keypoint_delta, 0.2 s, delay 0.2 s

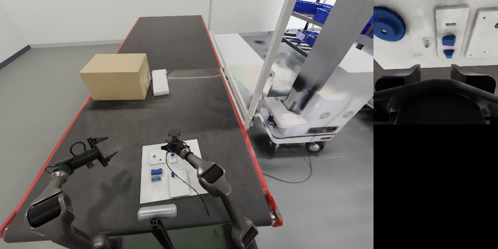R -84 835 604, -6 87 48, -100 -1 -10, 46. L -419 697 523, 54 34 77, 52 58 -62, 85. Camera 925, -1 72 69, 100 2 0

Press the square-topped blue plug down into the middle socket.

R482504497500499503492499497 L500500500502503497497498503
